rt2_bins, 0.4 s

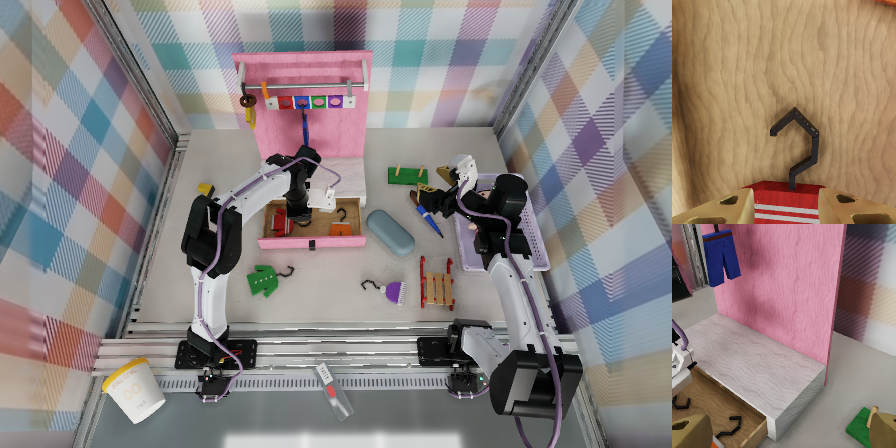R 325 -218 301, 76 63 -18, 64 -77 0, 61. L 381 93 78, 14 -8 -99, -99 -4 -14, 25. Camera -161 1 954, 50 0 -87, -1 -100 -1

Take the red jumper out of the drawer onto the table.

0 128 128 128 128 128 128 89 128 128 128 128 128 129 190
